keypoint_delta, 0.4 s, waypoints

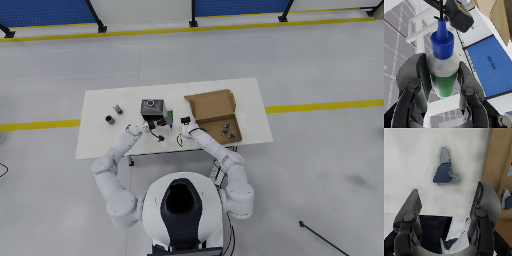R -24 1276 465, -4 97 24, 98 0 18, 70. L -150 1120 518, 94 7 33, -20 90 40, 36. Camera 1335, -1 93 38, 100 1 0

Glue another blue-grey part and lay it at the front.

R519465512494501462483499518 L500500500503488494497512505
